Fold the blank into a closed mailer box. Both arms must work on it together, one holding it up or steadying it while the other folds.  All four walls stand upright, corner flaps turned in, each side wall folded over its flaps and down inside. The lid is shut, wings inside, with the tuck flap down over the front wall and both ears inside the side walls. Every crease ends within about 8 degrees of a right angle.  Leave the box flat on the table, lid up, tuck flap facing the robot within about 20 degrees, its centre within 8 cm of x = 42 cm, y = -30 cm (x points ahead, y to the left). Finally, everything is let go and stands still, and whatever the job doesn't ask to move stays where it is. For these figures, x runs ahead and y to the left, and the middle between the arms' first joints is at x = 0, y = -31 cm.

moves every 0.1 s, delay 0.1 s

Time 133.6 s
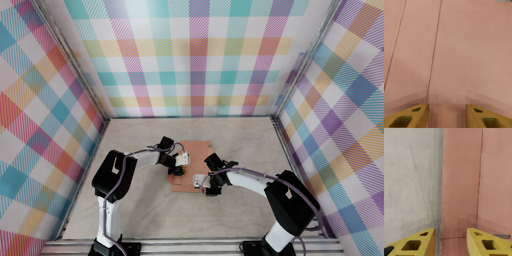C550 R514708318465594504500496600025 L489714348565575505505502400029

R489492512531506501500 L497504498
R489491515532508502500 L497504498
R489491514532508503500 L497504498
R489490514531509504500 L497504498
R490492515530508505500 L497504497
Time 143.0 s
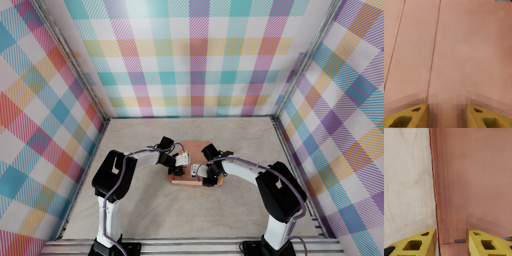C550 R513707330467595503509500600024 L490713348566575505505502400029

R519501490497498492500 L493451491496500502500
R524501492498499491500 L495445488500501498514
R527500494499499490500 L497439488506502494514
R520502496500499493500 L498445481508503492508
R513504497501499496500 L498457472506504492500
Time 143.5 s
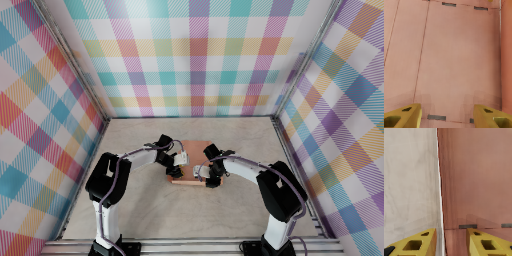C550 R517708329472596500508502600024 L488707344564577501504497400043

R508508496501499497500 L501469467504504491500
R506511496 L505472467505505490500
R506513497 L509480474506505489500
R506514497 L512484485507505488500
R506515496 L515485492507505488500
